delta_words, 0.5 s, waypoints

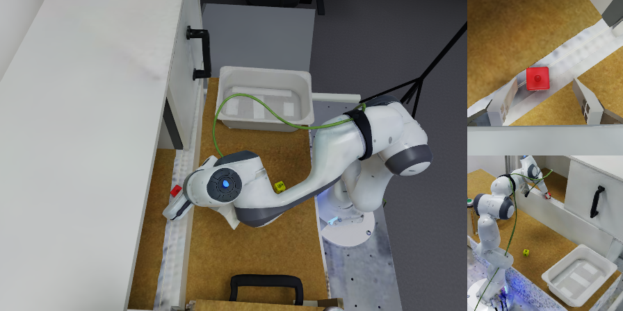R -134 851 316, -40 87 31, 59 -1 81, 79. Camera 1139, 2 89 45, 100 -2 0

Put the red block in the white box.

R left 19 down 23 away 7 tipnear 1 ccw 1 tipleft 1 close 41
